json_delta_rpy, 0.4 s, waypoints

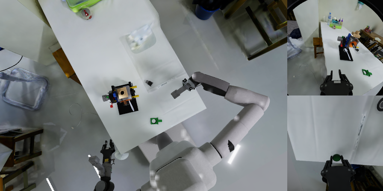R 311 -347 41, -2 0 -100, 100 1 -2, 35. L 284 285 146, 70 -41 -59, -32 -91 25, 26. Camera 352 -34 1318, 5 -2 -100, -55 -84 -1

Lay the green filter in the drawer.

{"right": {"position": {"x": -14.3, "y": 69.7, "z": 12.2}, "rotation": {"roll": -0.2, "pitch": -1.1, "yaw": 25.7}, "grip": 0.00}, "left": {"position": {"x": -0.3, "y": -0.2, "z": -0.1}, "rotation": {"roll": 0.0, "pitch": 0.0, "yaw": -0.1}, "grip": 0.38}}
